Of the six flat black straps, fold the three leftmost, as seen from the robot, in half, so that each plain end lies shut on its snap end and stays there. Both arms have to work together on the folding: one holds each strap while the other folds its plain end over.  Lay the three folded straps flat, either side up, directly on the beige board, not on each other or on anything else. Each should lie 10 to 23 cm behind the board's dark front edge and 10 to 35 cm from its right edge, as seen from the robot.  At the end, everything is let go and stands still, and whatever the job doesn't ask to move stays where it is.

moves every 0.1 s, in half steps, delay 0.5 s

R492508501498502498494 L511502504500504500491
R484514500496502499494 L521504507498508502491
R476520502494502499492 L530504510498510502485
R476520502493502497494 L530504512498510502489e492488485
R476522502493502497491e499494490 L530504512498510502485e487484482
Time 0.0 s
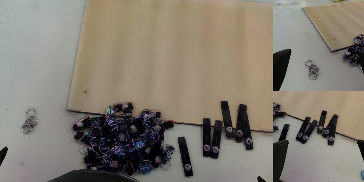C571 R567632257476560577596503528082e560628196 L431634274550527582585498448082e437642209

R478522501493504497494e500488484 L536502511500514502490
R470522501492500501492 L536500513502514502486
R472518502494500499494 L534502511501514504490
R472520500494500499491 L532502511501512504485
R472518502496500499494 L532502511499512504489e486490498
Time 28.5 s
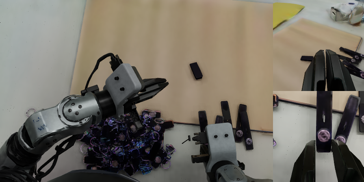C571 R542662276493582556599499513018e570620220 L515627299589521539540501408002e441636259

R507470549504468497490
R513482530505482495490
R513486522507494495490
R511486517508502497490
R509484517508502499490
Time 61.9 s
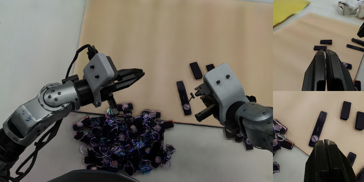C571 R539647296470579553587500548002e570611238 L504634307590521539540500408001e431632255

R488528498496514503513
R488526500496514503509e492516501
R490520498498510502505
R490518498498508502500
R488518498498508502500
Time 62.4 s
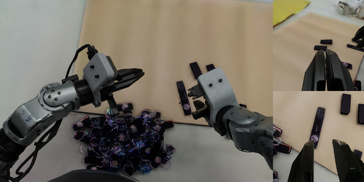C571 R538653296477580555592499539023e568616239 L504635307589521539540500408001e431632255

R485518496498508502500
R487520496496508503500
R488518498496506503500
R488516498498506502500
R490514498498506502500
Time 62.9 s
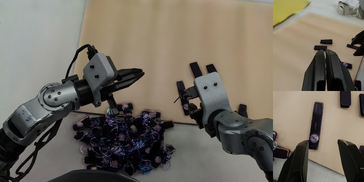C571 R537658296483581556596499529034e566619239 L504635307589521539540500408001e431632255

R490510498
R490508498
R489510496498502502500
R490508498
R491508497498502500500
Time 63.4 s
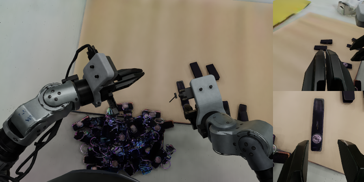C571 R536661296487582557597499523034e564622239 L504635307589521539540500408001e431632255

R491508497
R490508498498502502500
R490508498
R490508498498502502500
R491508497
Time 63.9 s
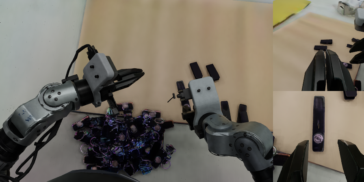C571 R535663296489582557598499520034e564624239 L504635307589521539540500408001e431632255

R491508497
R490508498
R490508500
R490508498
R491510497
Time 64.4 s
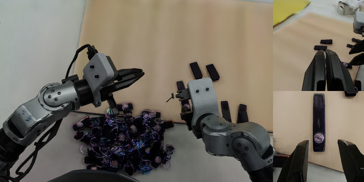C571 R535665296490582556598500517034e563625239 L504635307589521539540500408001e431632255

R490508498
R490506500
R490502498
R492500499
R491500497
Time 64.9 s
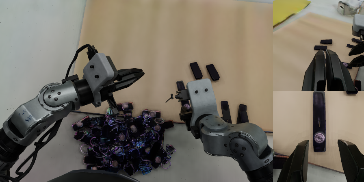C571 R535666296491582556599500517034e562626239 L504635307589521539540500408001e431632255

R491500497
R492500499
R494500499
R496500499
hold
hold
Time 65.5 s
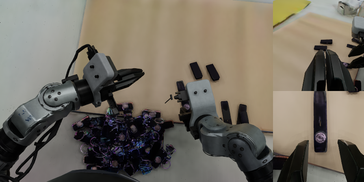C571 R534667295491582556599500517034e562626239 L504635307589521539540500408001e431632255

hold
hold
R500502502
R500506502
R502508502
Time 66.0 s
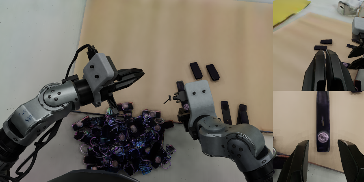C571 R534667295490582556598500518034e562626239 L504635307589521539540500408001e431632255

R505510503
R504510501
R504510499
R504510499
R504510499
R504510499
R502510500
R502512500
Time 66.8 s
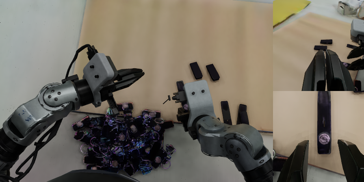C571 R533668296489582556598501518034e562627239 L504635307589521539540500408001e431632255

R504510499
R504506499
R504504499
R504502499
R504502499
